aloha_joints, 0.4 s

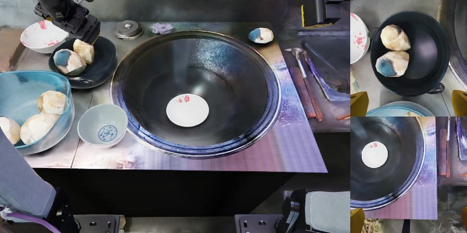R joints -12 76 98 -84 -6 -10, 272 -270 327, 49 1 -87, 0 -100 -1, 93. L joints 0 101 92 -51 -7 29, 439 250 209, 50 13 -86, -37 -86 -34, 75. Camera -64 0 544, 57 1 -82, 0 -100 -1
[-0.007, 1.757, 1.608, -0.898, -0.127, 0.511, 0.81, -0.213, 1.327, 1.713, -1.459, -0.108, -0.180, 1.00]

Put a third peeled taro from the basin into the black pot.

[0.225, 1.713, 1.513, -0.981, 0.135, 0.792, 0.92, -0.183, 1.418, 1.587, -1.194, -0.080, -0.130, 1.00]
